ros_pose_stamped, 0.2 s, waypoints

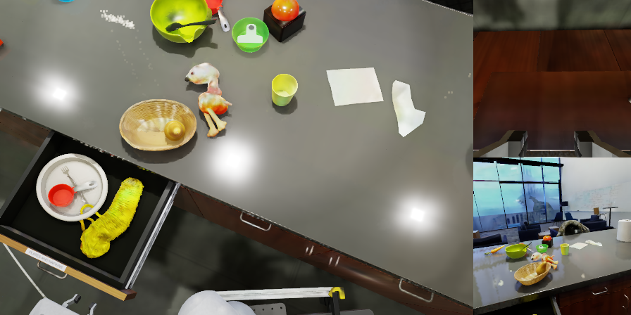R 97 410 -50, 75 -40 -53, 47 88 0, 38. Camera 146 -22 1004, 31 -2 -95, -8 -100 0
pose: {position: {x: 0.0970, y: 0.4102, z: -0.0497}, orientation: {x: 0.213, y: 0.848, z: -0.118, w: 0.471}}
gripper: {position: 0.0383}

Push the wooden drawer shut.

pose: {position: {x: 0.1033, y: 0.3943, z: -0.0744}, orientation: {x: 0.211, y: 0.846, z: -0.119, w: 0.474}}
